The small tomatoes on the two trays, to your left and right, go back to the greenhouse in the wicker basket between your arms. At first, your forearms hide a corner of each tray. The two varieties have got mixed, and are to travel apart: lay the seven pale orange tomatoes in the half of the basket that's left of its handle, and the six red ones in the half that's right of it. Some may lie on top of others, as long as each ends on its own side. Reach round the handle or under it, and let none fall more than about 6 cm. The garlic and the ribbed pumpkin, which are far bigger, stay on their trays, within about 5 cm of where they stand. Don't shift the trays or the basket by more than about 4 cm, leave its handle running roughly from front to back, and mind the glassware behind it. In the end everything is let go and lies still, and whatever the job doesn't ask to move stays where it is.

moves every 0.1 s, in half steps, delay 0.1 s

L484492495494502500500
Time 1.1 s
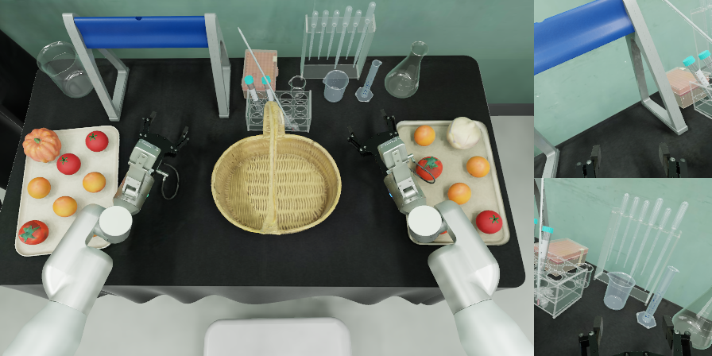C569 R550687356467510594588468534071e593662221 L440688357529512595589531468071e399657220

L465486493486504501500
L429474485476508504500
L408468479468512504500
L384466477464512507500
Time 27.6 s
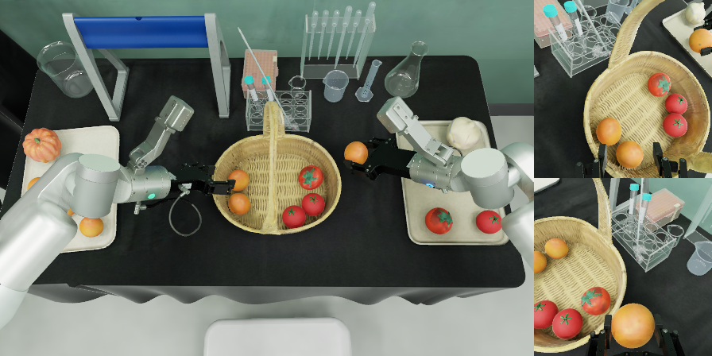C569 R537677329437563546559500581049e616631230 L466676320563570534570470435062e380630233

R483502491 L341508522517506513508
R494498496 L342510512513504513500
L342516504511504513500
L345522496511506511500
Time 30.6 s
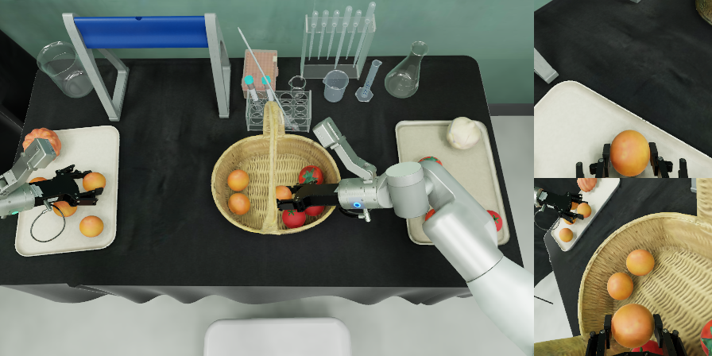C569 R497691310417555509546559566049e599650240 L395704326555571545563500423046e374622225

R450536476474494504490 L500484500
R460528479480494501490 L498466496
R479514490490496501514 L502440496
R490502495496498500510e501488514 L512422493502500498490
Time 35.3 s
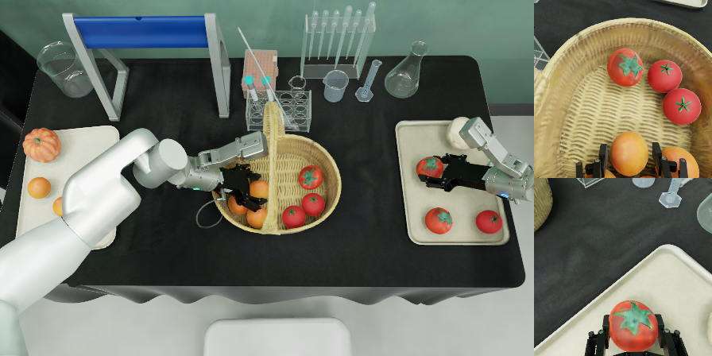C569 R586700332445571545564501577052e619625228 L491699320563577509524491403055e396637254

R485424493504498502490 L486478501502498498500
R471420490504496504490 L474460500504496498500
R455430489504496504490 L444432502510488495500
R441440490504498504490 L424414502511482491500
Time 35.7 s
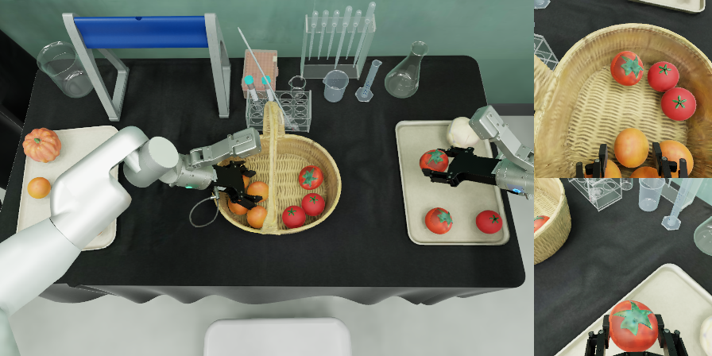C569 R580685330443569545563501578052e622620224 L486691320565575514528494404055e390634249

R421454488504496504490 L392420500511474489500
R409464487504496504490 L375432497511470489500
R401478485504496504490 L361458490506468496516
R398486484504496506490 L356476483502468500516
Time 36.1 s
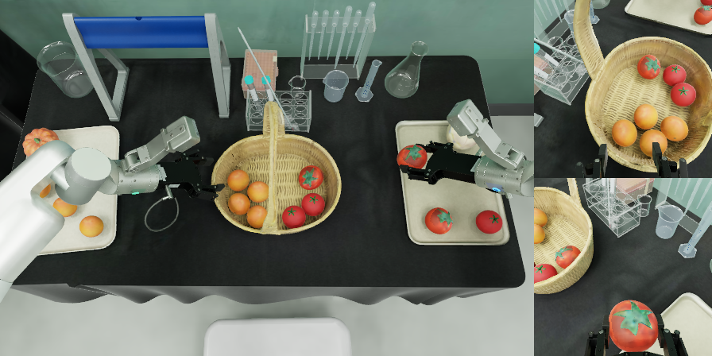C569 R563677328441566547562500578052e623619223 L462676320565568533547497412061e377623232

R396494484502494506490 L355496469500468504509
R398500484502494504490 L354508455498468506500
R409502485502496506490 L359522442496470506500
R423504484502496506490 L361530438496470506500
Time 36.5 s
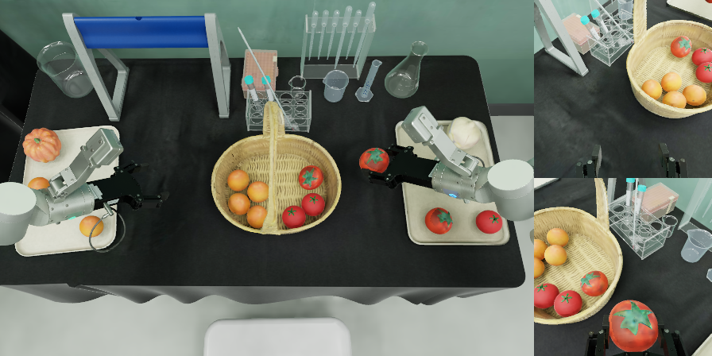C569 R543676326437562547560500580052e621622226 L433675313555568548566499425069e369602214

R445504488 L365544432494468504500
R459504489 L367552432494468504500
R479502494 L379562435496470504500
R492502497e496512498 L387566442496472504500e508466503
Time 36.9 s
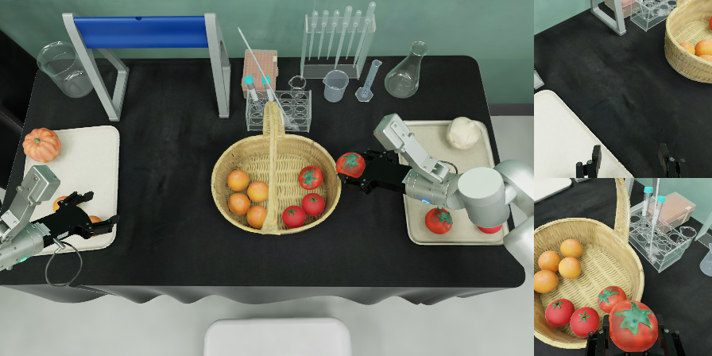C569 R535677324436561546559500581052e620625227 L407684302542569559581500442069e370584207

Re498510496 L418556456494482502500e503490510
L441546468496490502500
L475524486
L491512493
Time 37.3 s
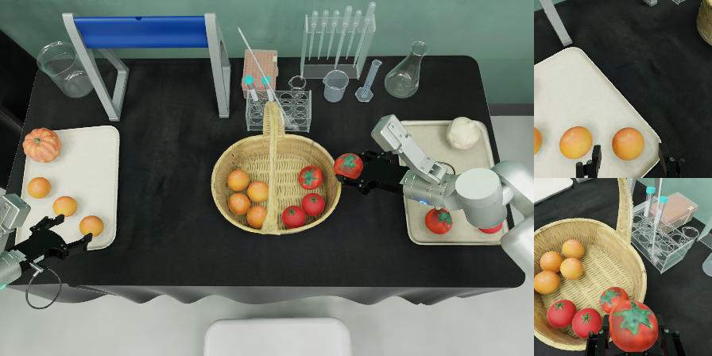C569 R535677324436561546559500581052e619627228 L395692295536570561586500450069e370582207

hold
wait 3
R482498495498492498490 L507524510
R463496489496484494490 L513546519
R433506485493472490490 L518554525
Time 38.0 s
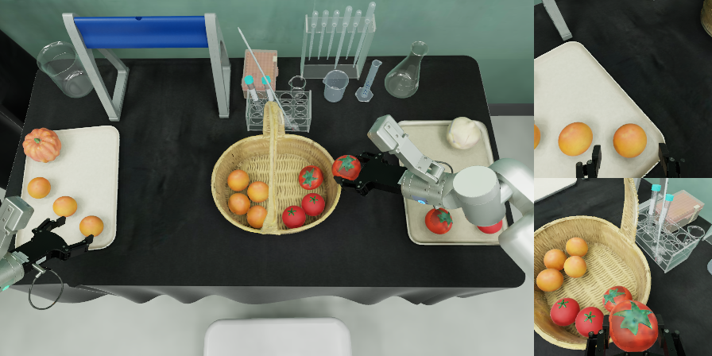C569 R532677322435564541554501584052e617628231 L396697297536571561586500449069e370587208

R412520483491464489490 L516552525
R405544487491464489490 L509530515500500500460
R409562493493466486490 L502508506500500500460
R427568495493474488490 L496500504500500500460
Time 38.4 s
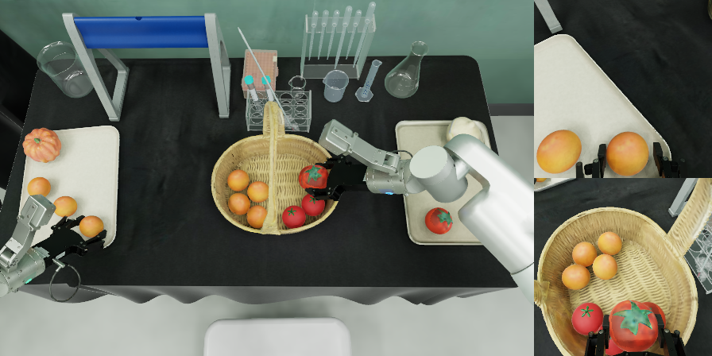C569 R514687319434573520531503595052e609633244 L398704300536571561586500449049e369595210

R444562502493482492490 L498500502500500500460
R466552505496488494490 L498500502500500500460
R474542506498490496490 L498500500500500500460
R486522505500496498514 L498482498
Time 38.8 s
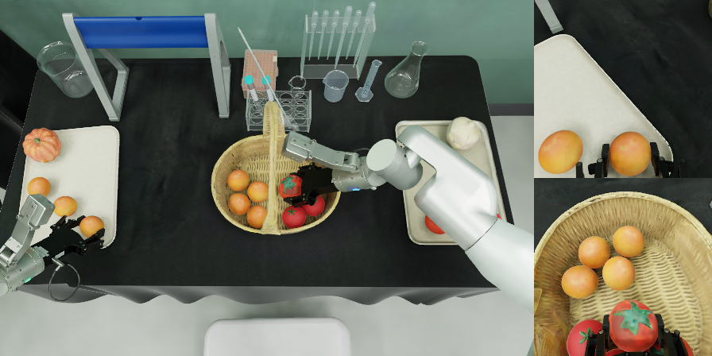C569 R506698319436576510522505598052e600637253 L398704300536570561586500449049e369594210

R494506500500500500510 L498466496
R500500502500500500507 L508440497
L516422499502504500490
R512482501502502500500 L539416507504510498490
